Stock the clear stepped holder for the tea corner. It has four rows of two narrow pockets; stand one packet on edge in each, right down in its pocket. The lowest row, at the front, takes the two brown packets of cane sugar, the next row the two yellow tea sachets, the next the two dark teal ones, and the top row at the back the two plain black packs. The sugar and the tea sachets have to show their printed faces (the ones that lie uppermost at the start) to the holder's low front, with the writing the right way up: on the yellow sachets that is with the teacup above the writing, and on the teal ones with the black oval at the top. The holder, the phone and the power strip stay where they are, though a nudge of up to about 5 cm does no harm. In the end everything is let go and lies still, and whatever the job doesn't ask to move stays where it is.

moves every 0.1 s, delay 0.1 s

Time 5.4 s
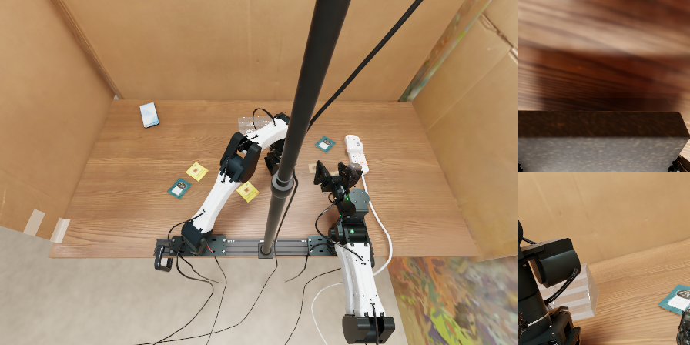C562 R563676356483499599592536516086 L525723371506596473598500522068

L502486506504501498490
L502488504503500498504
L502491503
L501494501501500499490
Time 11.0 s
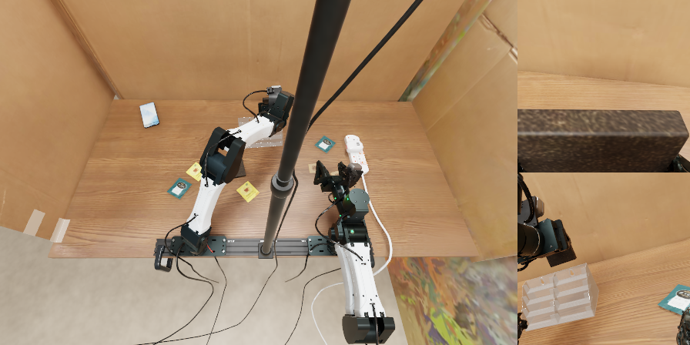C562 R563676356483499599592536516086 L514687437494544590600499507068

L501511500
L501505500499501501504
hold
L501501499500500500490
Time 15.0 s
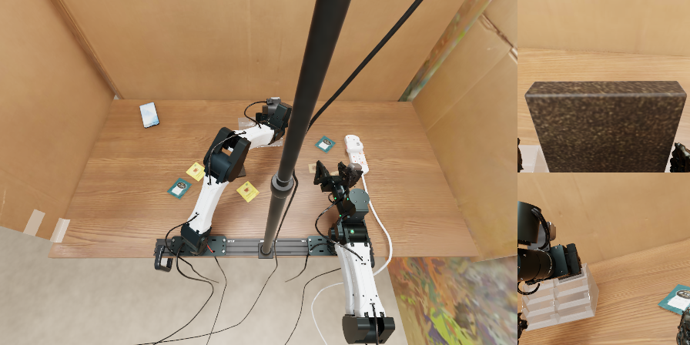C562 R563676356483499599592536516086 L513702433492549587600505507085

L482467444484499491500
L462477439472497488500
L453486439464495482500
L451491443461492478500
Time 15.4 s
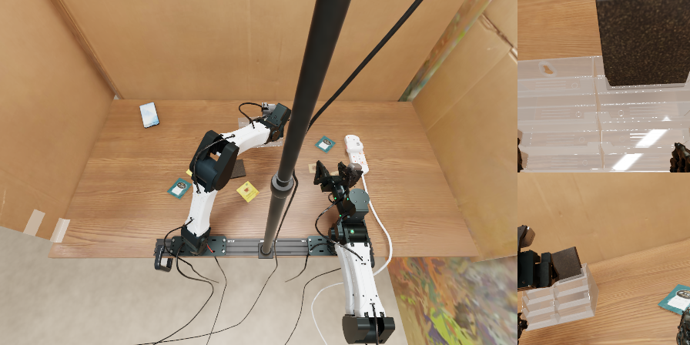C562 R563676356483499599592536516086 L503698413489571570599511505085

L453505441455491478500
L460511441453491478500
L469511448458492479500
L475516455463493481500
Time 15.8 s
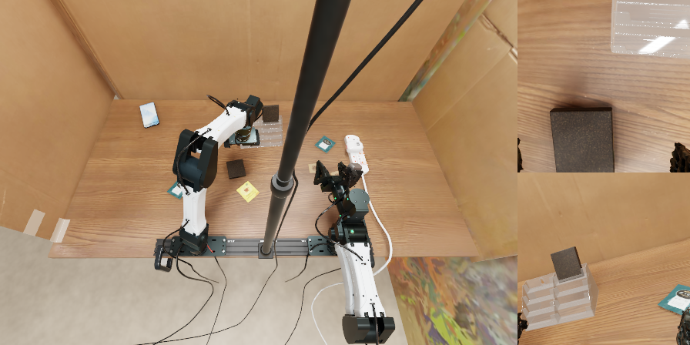C562 R563676356483499599592536516086 L480702390490598519599508515085

L491525472475497485500
L502528486486499488500
L509524493495501491500
L508523492496500494500
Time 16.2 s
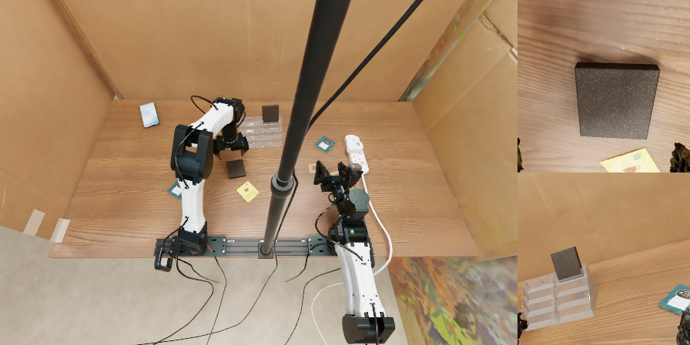C562 R563676356483499599592536516086 L473709382499600493598503519085

L504517490496500496500
L503511491496499497500
L502506492497499497500
L502505493497499498500
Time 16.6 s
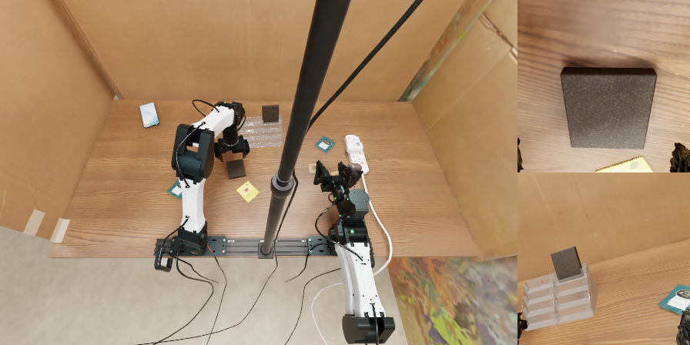C562 R563676356483499599592536516086 L474713382501600492598501519085

L502505493497499498500
L502505493497499498500
L502504494498499498500
L501503496
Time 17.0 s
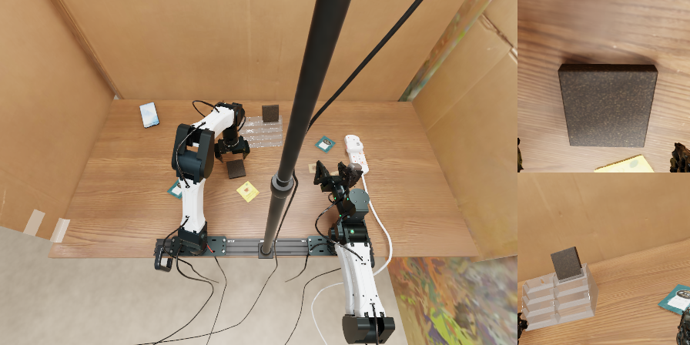C562 R563676356483499599592536516086 L474714381502599490598500519085

hold
hold
hold
hold
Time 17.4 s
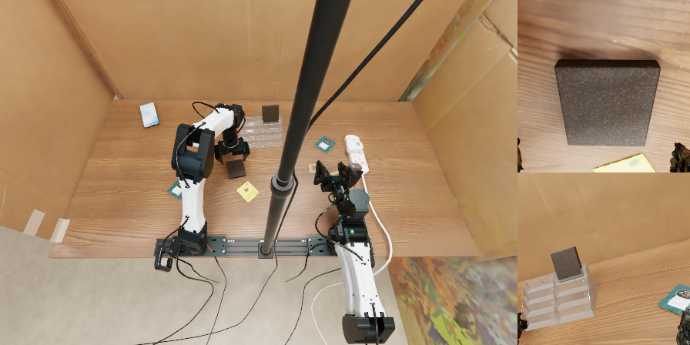C562 R563676356483499599592536516086 L475714380503599489598499519085

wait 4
L500498501
hold
L501507502
L501516503
L502525501
L502531498
L501531495496499501500
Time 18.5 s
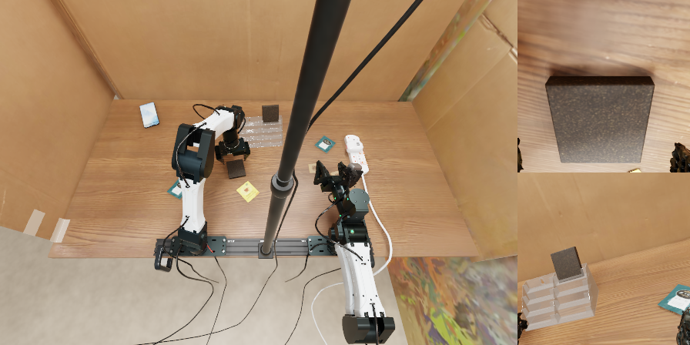C562 R563676356483499599592536516086 L475718382504600493598497519085

L501527494496499501500
L501520496497500501500
L501516497
L501514496
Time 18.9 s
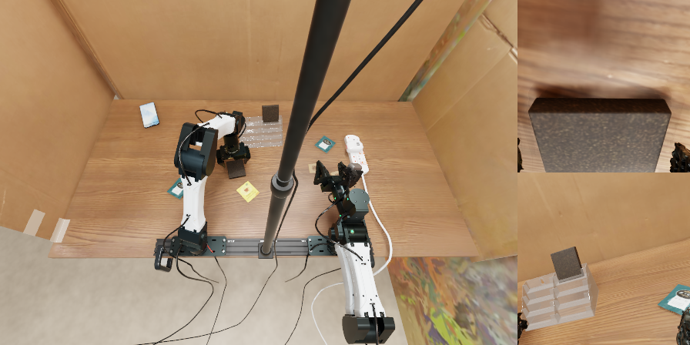C562 R563676356483499599592536516086 L475725382504600492598498520085

L501513496
L501511496497500501476
L501509496498500501476
L501508496498500501488
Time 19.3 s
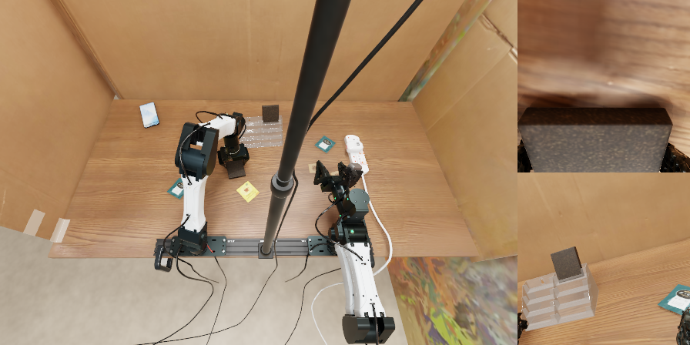C562 R563676356483499599592536516086 L475726382504600491598498520071

L501508496498500501493
L500499496498500501493
L500491497498500501493
L501482498
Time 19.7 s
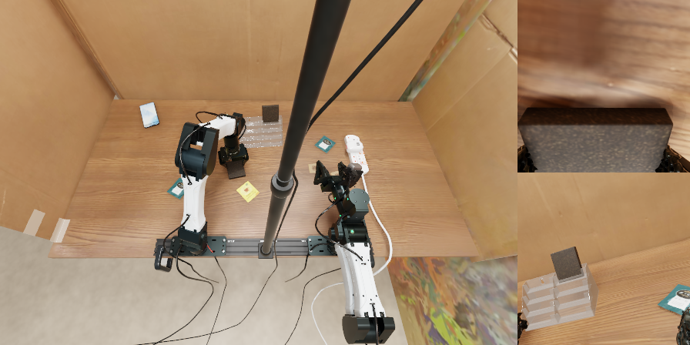C562 R563676356483499599592536516086 L475727381504600491598498520068

L502474501
L503476507
L505478512505501498504
L505481512506501498500
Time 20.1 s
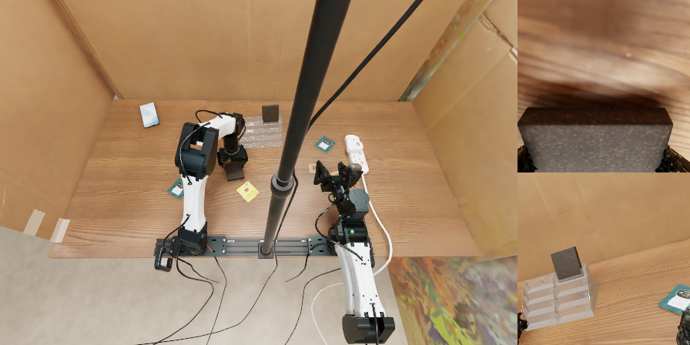C562 R563676356483499599592536516086 L474725378502599485598501521068

L504482512506501498490
L504482512506501498490
L504482512506501498504
L504484510505501499500
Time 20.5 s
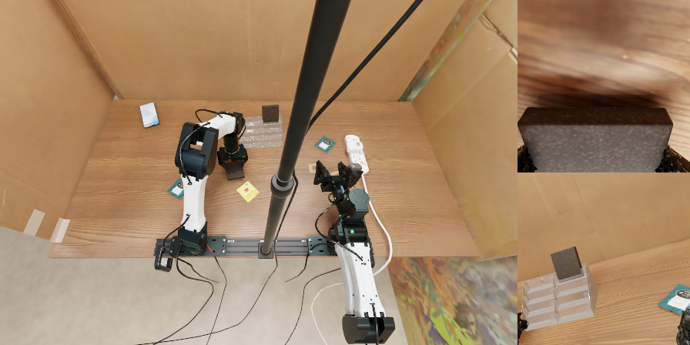C562 R563676356483499599592536516086 L474724379502599486598501521068

L503487507504501499490
L502493503
L501498500500500500504
hold
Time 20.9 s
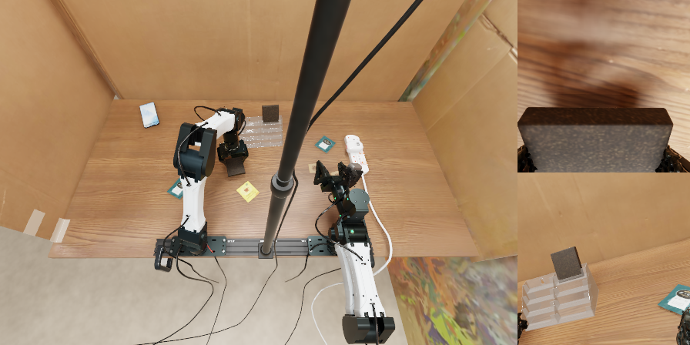C562 R563676356483499599592536516086 L475720381503599490598499521068

hold
L500501500500500500490
hold
L500502500500500500504
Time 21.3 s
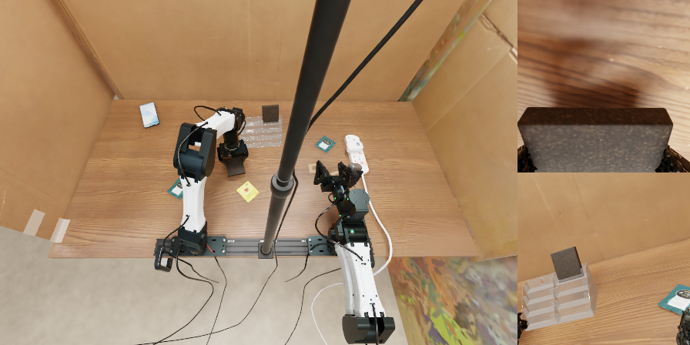C562 R563676356483499599592536516086 L475720381503599490598499521068

L502496505505501501500
L504491511510502503490
L511476521522504505490
L516464528531505507504
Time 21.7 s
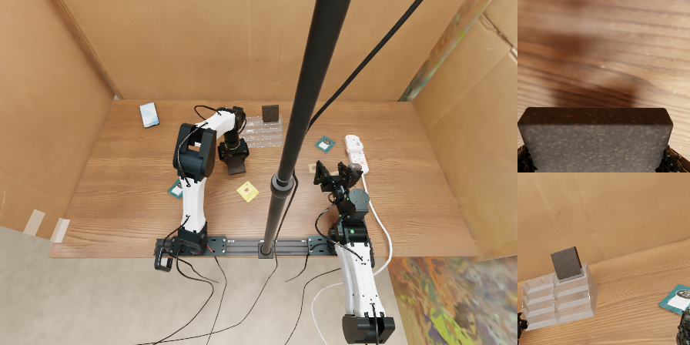C562 R563676356483499599592536516086 L477718384504600497598496519068

L519451534538505510500
L518446538541504512490
L515448538540501513490
L511452535538499514504
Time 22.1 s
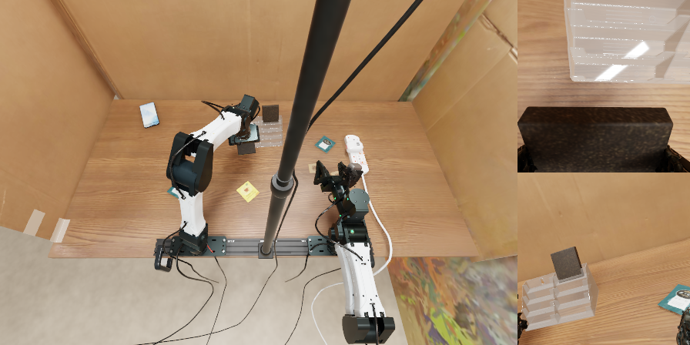C562 R563676356483499599592536516086 L489699401505590544599490507068

L503467524528497514500
L496481515520497514490
L490497505510497512490
L489504499503497509504
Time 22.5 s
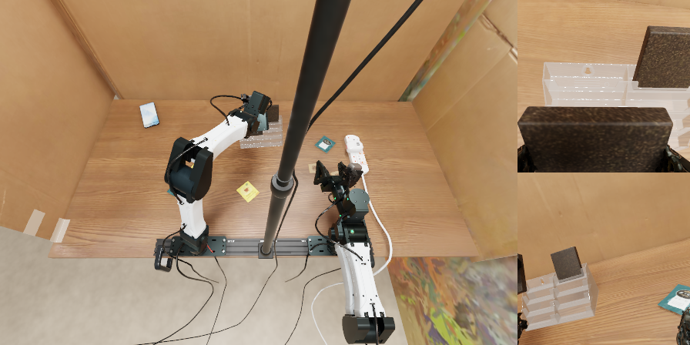C562 R563676356483499599592536516086 L495685412501570572600494504068

L490507496500498507500
L492506496500498505490
L494507496500499505490
L494507496500499505504
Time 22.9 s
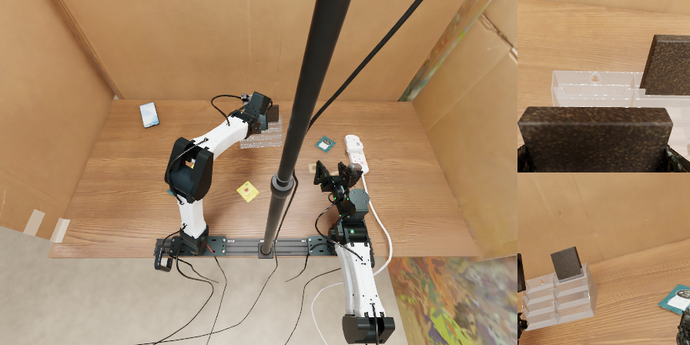C562 R563676356483499599592536516086 L493685412498568573600497506068

L496505496500499504500
L497502498500499502490
hold
L499500500500500500504
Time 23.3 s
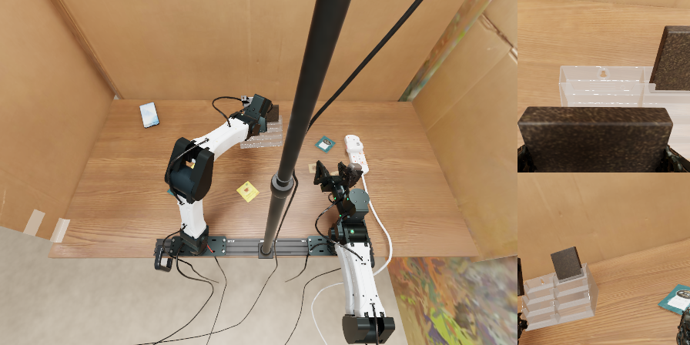C562 R563676356483499599592536516086 L492686411495568573600501506068

hold
L500500500500500500490
hold
L499499505503500500504
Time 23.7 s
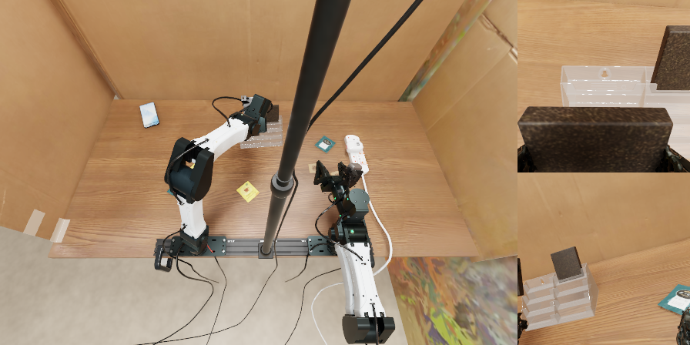C562 R563676356483499599592536516086 L492686411494568573600501506068

L498497511506500500500
L494496522510499502490
L491497530514499504490
L488500539518498507504
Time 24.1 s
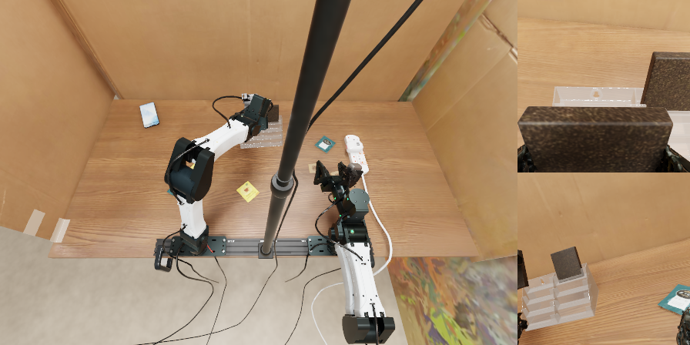C562 R563676356483499599592536516086 L494680418498556583600496505068

L484510542518498509500
L486523537513498511490
L489533530508498511490
L494538518501499508504
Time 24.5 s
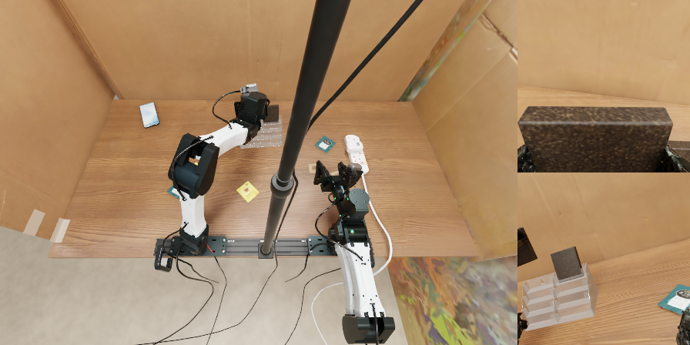C562 R563676356483499599592536516086 L492675430495532594600496506068

L496540509497500506500
L496539505496500504490
L496538505496500503490
L495535504495500503504
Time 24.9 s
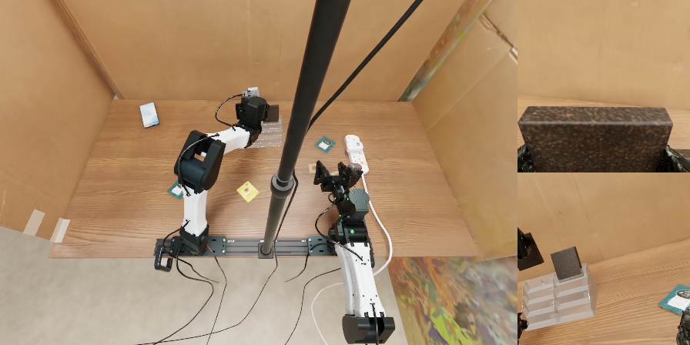C562 R563676356483499599592536516086 L493680433494528596600499506068

L495531503494499503500
L495526504495499503490
L495523504496499502490
L496524504495499502504
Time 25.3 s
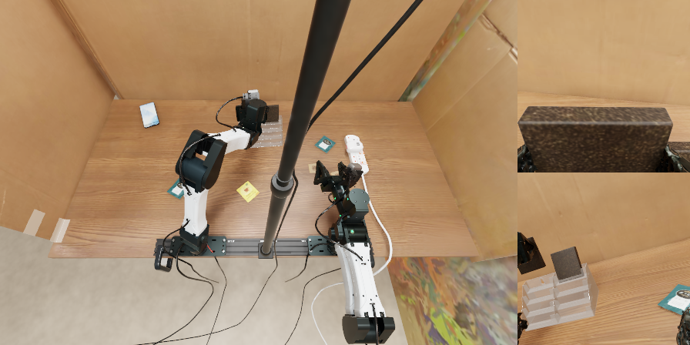C562 R563676356483499599592536516086 L492682433494529596600500506068

L496524504495500502500
L496519504496500502490
L497510503
L500503501499501500504
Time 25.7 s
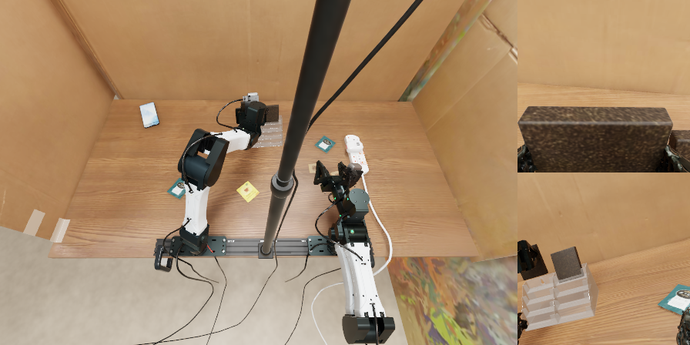C562 R563676356483499599592536516086 L491688434492532594600502507068

L502500501
L503500501500501499490
L503499501
L502499501500501499504
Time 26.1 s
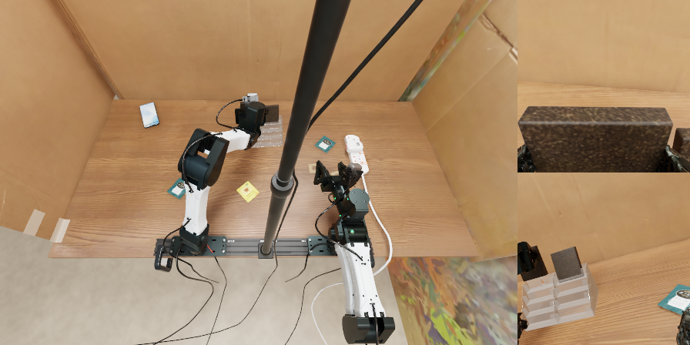C562 R563676356483499599592536516086 L491689434492532594600503507068

L502498501
L502498501501500499490
L501498501
L501498501501500500504
